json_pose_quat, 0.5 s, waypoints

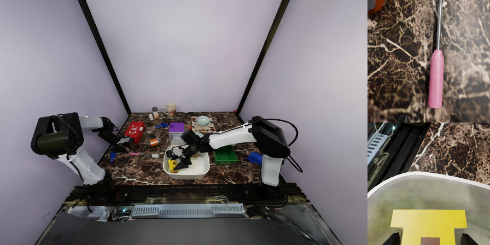R 127 65 75, -25 73 -63, 95 30 -3, 60. L 249 395 47, -2 -48 -88, -100 6 -1, 41. Camera -170 14 643, 76 -1 -65, -1 -100 0
{"right": {"position": [0.127, 0.065, 0.075], "rotation": [0.353, -0.538, -0.726, -0.244], "gripper": 0.060}, "left": {"position": [0.249, 0.395, 0.047], "rotation": [0.179, 0.663, -0.705, 0.173], "gripper": 0.041}}

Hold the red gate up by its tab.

{"right": {"position": [0.132, 0.046, 0.090], "rotation": [0.336, -0.562, -0.713, -0.251]}, "left": {"position": [0.240, 0.371, 0.016], "rotation": [0.200, 0.642, -0.720, 0.172]}}
